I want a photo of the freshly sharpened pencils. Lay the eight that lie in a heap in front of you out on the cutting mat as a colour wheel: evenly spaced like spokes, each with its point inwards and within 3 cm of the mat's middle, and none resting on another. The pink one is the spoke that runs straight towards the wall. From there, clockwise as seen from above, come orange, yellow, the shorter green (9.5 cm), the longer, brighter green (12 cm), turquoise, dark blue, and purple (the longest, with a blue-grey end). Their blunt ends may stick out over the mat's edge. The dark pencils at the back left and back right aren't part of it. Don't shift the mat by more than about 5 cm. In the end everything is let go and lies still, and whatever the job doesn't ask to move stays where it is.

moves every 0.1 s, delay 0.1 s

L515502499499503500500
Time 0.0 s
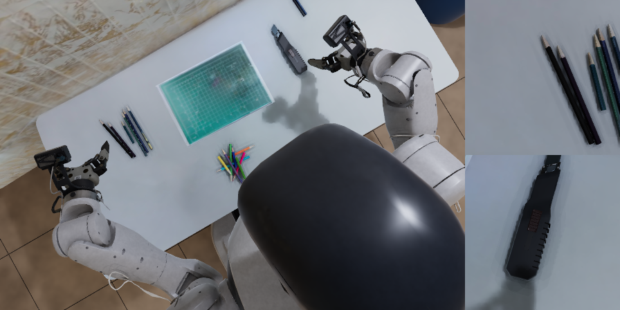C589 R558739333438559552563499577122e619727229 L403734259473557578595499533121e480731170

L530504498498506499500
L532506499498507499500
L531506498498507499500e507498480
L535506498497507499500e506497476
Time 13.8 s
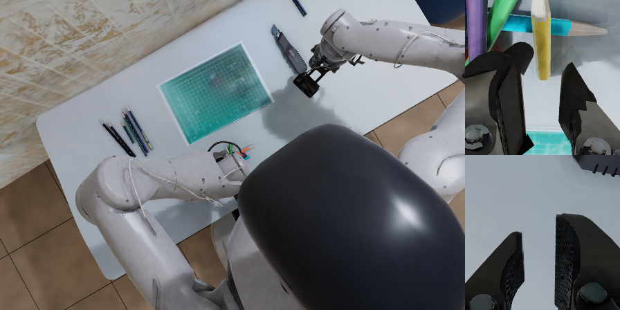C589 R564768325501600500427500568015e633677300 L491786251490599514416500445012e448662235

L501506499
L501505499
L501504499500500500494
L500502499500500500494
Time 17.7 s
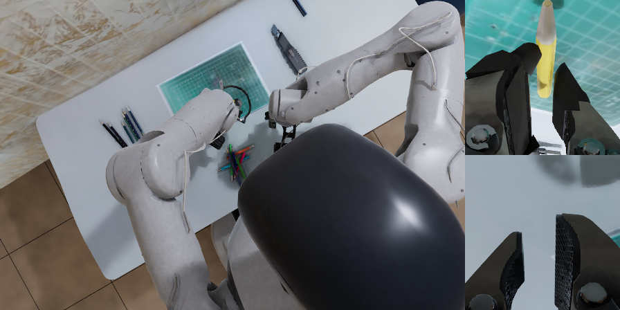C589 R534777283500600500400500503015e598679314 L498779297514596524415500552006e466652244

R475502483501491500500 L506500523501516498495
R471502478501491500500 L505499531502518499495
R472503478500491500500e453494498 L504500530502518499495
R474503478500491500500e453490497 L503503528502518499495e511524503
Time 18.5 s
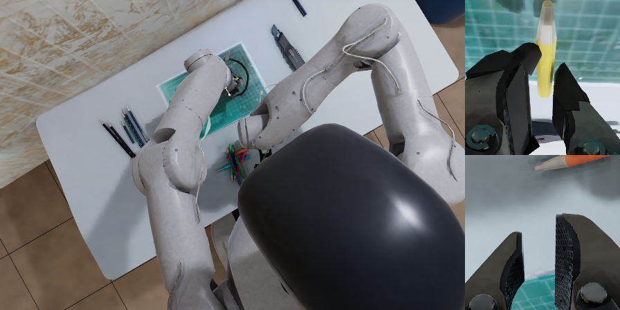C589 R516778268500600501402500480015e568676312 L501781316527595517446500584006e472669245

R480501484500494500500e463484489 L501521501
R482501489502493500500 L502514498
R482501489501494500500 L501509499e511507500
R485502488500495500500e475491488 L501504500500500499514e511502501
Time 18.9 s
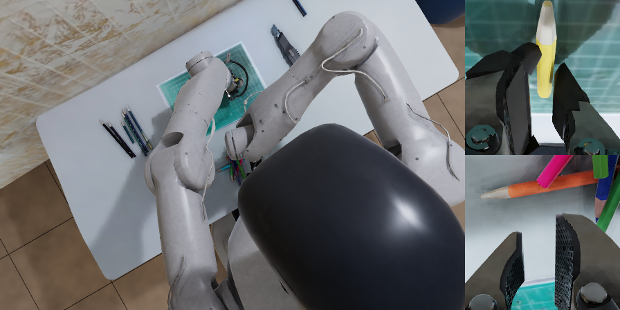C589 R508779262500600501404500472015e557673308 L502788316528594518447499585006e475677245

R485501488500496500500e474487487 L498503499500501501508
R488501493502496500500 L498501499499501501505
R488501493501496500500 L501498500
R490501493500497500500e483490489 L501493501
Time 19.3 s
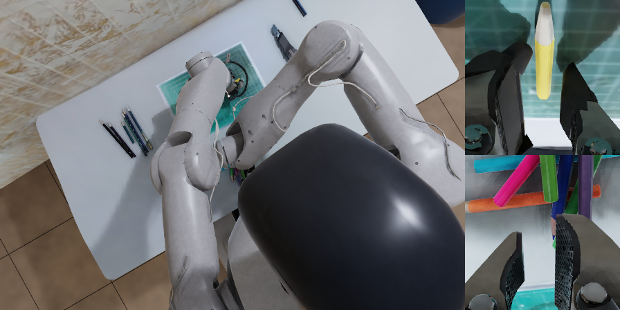C589 R503779258500600501406500467015e549671304 L501788316527595517448500585013e478676245

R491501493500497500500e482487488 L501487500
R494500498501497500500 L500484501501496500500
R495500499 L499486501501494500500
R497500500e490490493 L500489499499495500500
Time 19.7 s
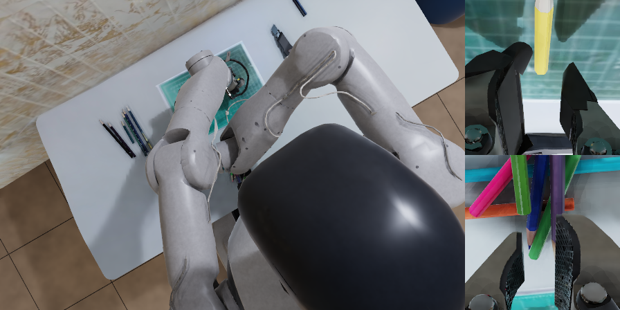C589 R501780255500600500407500463015e544668300 L502784316527595519445499584013e477672246

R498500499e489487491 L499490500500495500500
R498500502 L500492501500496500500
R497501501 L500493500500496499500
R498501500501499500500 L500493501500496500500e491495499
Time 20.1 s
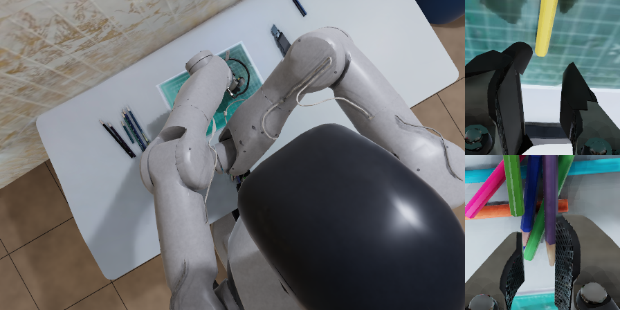C589 R500780255500600500407500463015e541665298 L501781316526595520440500580013e475667246

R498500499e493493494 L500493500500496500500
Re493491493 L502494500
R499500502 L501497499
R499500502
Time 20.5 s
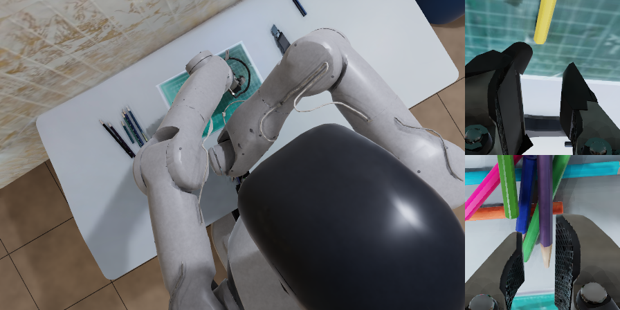C589 R499780254500600500407500462015e539663296 L501779316525595521437499577013e473665246

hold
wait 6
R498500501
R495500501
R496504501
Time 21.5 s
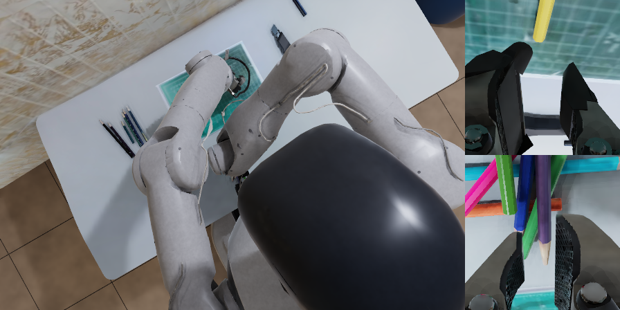C589 R499780255500600501407500462015e539663296 L501779316525595521436500577013e473665246

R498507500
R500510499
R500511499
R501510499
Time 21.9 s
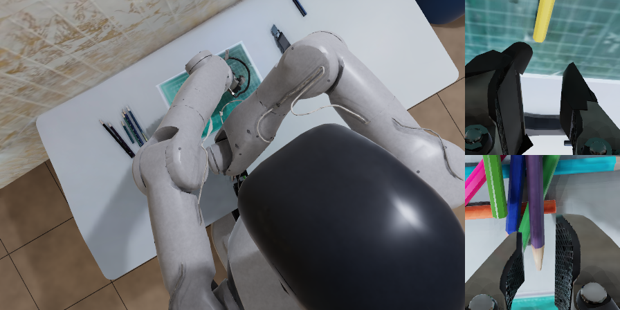C589 R498782255500600501407500462015e538664295 L501779316525595521436500577013e473665246

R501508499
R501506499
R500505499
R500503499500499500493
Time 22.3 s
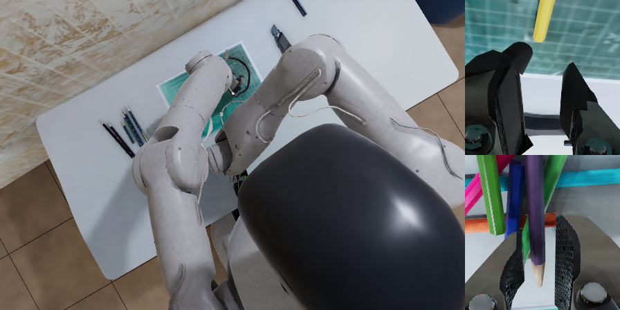C589 R498785255500600501407500462015e538666295 L501779316525595521436500577013e473665246

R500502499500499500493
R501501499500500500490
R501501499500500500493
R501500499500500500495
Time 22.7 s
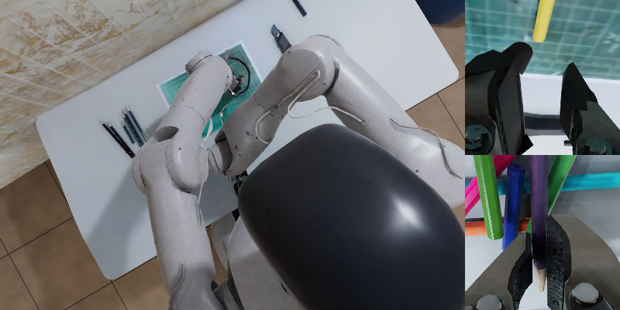C589 R498785255500600501408500462007e537667295 L501779316525595521436500577013e473665246

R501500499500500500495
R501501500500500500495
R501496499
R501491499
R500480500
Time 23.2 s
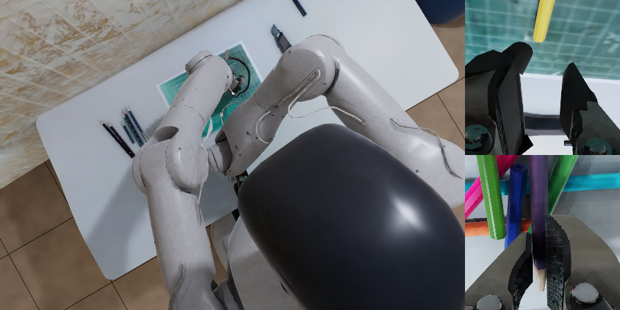C589 R498785255500600501407500462006e538666295 L501779316525595521436500577013e473665246

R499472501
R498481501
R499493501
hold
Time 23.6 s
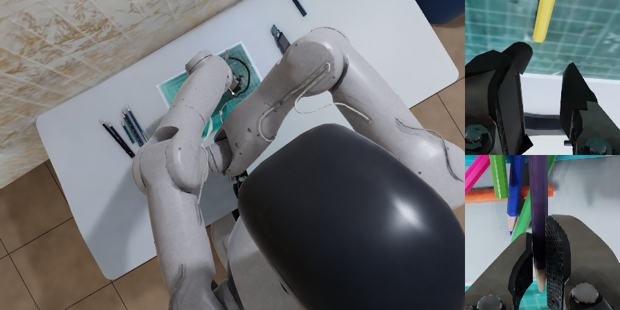C589 R498777255500600501407500462006e539661296 L501779316525595521436500577013e472665246

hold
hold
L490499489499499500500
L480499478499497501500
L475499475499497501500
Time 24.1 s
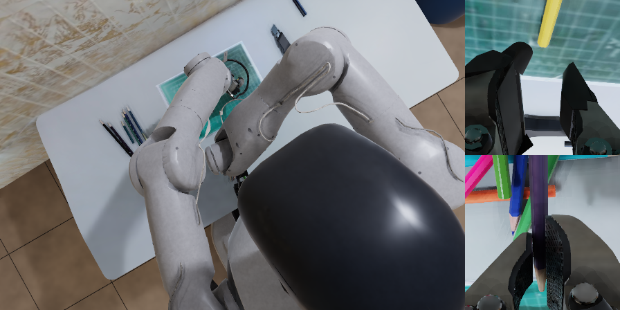C589 R498777255500600501408500462006e539661296 L499779314525595521435500576013e471663245

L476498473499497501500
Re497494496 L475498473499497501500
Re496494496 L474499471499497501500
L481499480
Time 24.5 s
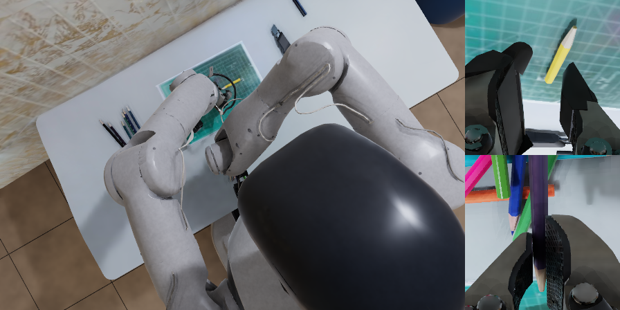C589 R498777255500600501407500462006e539660296 L490778303522595521432500573013e463655243

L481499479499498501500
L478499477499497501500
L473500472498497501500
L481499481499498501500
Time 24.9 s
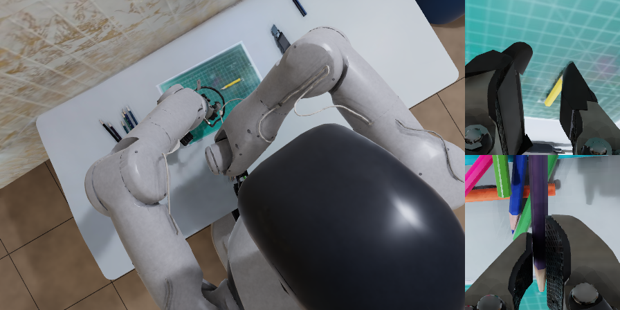C589 R498777255500600501407500462006e538659295 L482778294521596521429500570013e458650240

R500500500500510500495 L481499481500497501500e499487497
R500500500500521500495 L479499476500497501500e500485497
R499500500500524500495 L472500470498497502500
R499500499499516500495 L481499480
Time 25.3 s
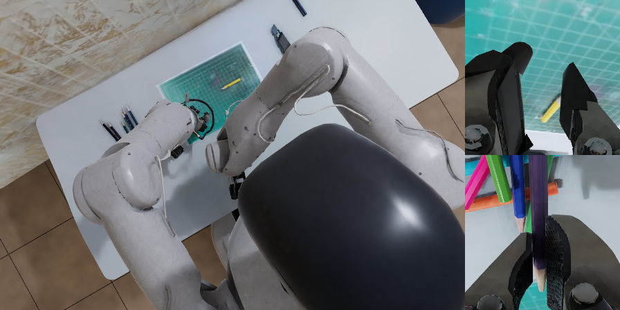C589 R498777255500600501402501481006e538660296 L474777285519596521426500567013e455645238

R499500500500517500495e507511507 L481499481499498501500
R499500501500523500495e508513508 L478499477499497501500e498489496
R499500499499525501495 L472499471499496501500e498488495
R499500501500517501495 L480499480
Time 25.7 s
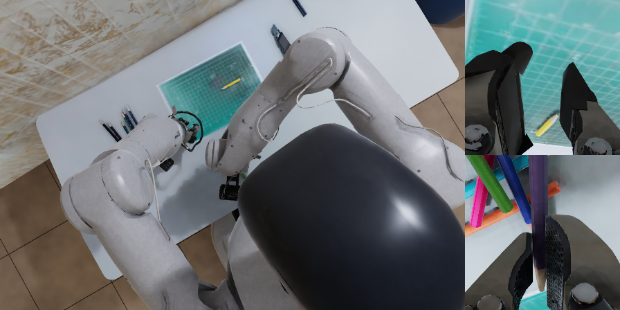C589 R498777255500600501400500510006e540663297 L466777276517596521423500564013e452641235

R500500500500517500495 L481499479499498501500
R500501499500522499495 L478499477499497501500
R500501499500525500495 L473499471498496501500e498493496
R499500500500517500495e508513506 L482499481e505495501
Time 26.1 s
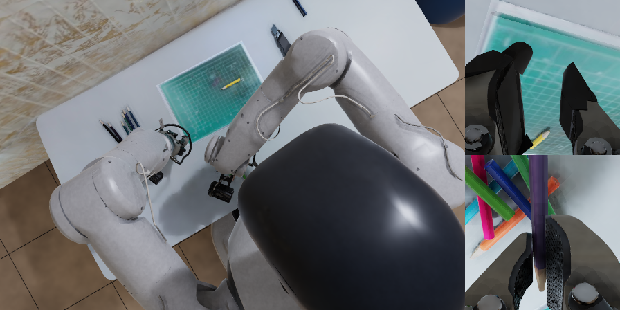C589 R498777255500600501408500539006e542666299 L458776267515597520421500561013e450638233

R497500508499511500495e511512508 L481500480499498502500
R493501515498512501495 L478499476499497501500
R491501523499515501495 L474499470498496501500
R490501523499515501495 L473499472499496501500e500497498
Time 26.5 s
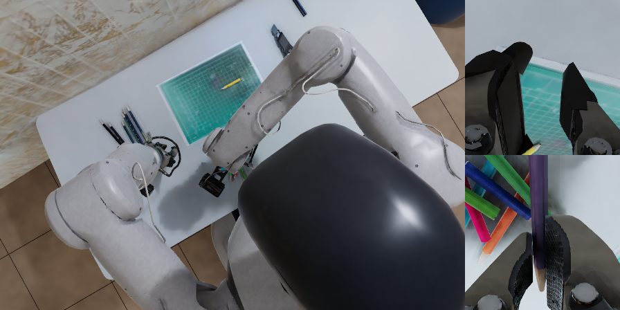C589 R496777258500600500417500556006e545669301 L450776258513597519418500558013e450637232

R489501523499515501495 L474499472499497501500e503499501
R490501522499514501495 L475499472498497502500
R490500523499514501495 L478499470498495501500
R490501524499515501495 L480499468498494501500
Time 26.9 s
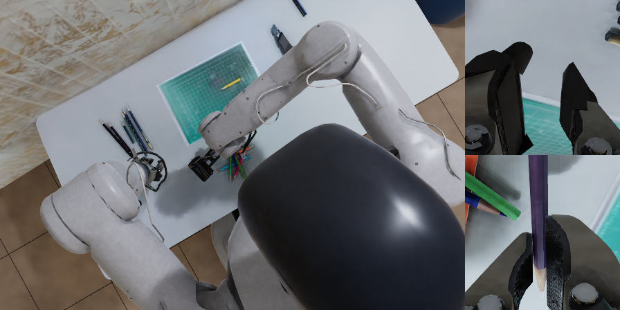C589 R492777267499600498429500571006e548671304 L440776247511598519415500553013e449636231

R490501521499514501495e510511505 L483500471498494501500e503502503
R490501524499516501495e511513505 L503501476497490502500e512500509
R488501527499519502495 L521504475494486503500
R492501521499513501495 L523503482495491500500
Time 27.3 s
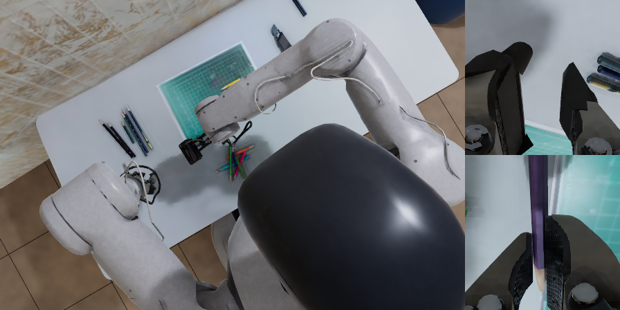C589 R488777276497600498446500584004e552674305 L437776236506598516409498541013e449635231

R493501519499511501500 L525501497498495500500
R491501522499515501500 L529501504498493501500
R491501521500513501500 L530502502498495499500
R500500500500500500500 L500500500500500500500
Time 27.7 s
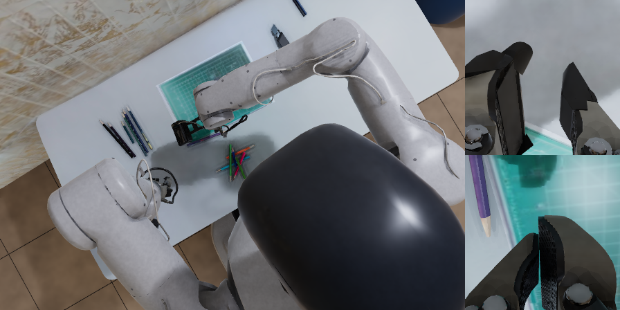C589 R484778284494600498463500593000e553676306 L448777234504599513405499531013e452635232

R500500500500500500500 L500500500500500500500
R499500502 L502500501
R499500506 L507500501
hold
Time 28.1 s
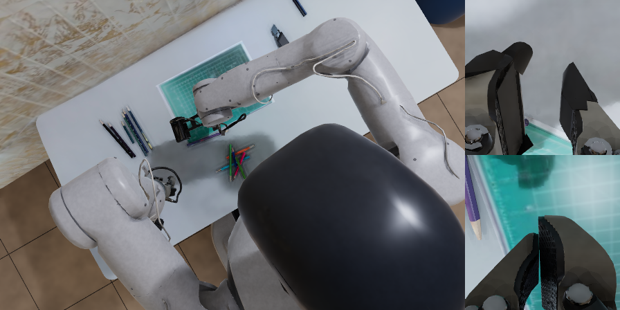C589 R484777284494600498464500593000e554676306 L449777234504599513405500530013e452635233

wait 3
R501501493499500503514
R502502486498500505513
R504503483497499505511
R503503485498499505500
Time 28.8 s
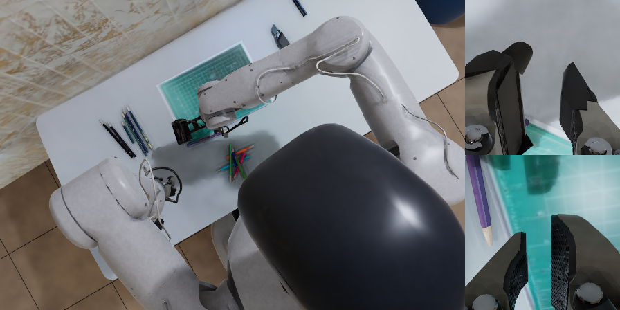C589 R484778282489599496465500594012e555676307 L449777234504599513405500530013e453634233

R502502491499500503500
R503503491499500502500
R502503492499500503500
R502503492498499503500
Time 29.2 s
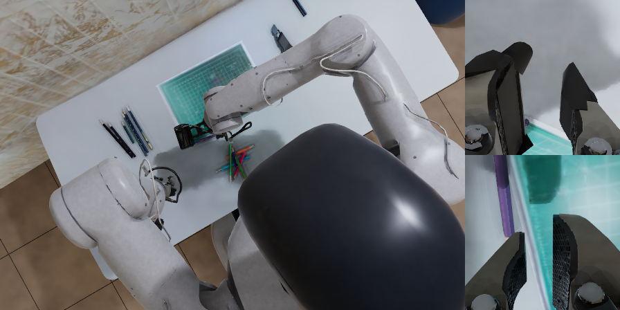C589 R484779278485599494465500594013e558678308 L449777234504599513405500530013e453634233

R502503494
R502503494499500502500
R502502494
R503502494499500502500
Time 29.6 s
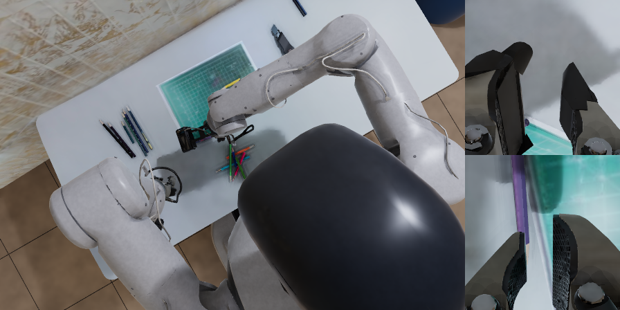C589 R485779276481598493465500594013e559679308 L449777234504599513405500530013e453634233

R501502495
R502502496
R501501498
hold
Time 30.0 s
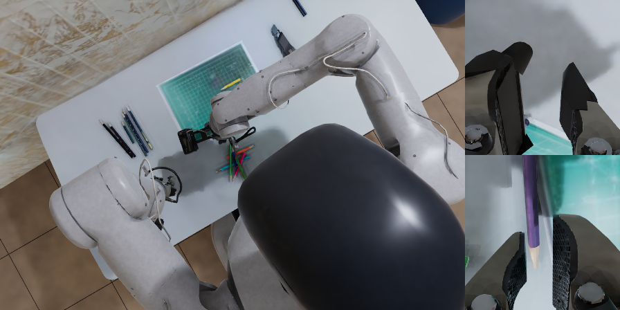C589 R485780274480598492465501594013e560679309 L449777234504599513405500530013e453634233

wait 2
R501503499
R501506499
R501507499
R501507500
